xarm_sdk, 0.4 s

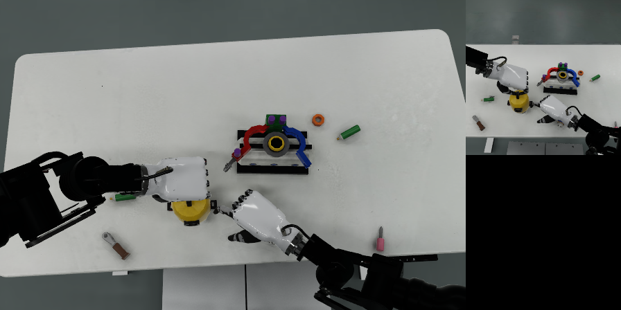R 287 48 37, -17 80 -57, 77 47 43, 59, tips -42 113 191, -41 187 203, -49 122 152, -69 128 142, -89 134 133. L 326 116 134, -19 -5 -98, 11 -99 3, 8, tips 37 106 196, 40 150 209, 44 111 155, 65 115 148, 87 119 142. Camera 158 27 959, 30 0 -95, 0 -100 0
right.set_servo_cartesian([287.2, 47.9, 37.2, 143.3, -44.4, 148.7])
right.set_gripper_position(531)
right.move_thumb(-42.3, 112.8, 190.8)
right.move_index(-41.1, 187.1, 203.5)
right.move_middle(-49.3, 121.8, 151.5)
right.move_ring(-68.9, 128.0, 141.7)
right.move_little(-88.7, 134.4, 132.8)
left.set_servo_cartesian([325.8, 116.1, 133.9, 178.4, 11.3, 5.8])
left.set_gripper_position(63)
left.move_thumb(37.5, 106.1, 196.4)
left.move_index(40.3, 150.3, 208.8)
left.move_middle(43.8, 111.4, 154.9)
left.move_ring(65.5, 115.3, 148.4)
left.move_little(87.0, 118.6, 142.2)

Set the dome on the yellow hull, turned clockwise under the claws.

right.set_servo_cartesian([286.4, 48.3, 37.2, 143.2, -44.5, 148.8])
right.set_gripper_position(569)
right.move_thumb(-42.3, 113.2, 190.7)
right.move_index(-41.3, 186.6, 203.6)
right.move_middle(-49.2, 121.8, 151.4)
right.move_ring(-68.9, 128.0, 141.6)
right.move_little(-88.7, 134.4, 132.7)
left.set_servo_cartesian([326.2, 116.3, 133.3, 178.4, 11.2, 0.6])
left.set_gripper_position(0)
left.move_thumb(37.4, 105.9, 196.5)
left.move_index(40.4, 151.2, 209.0)
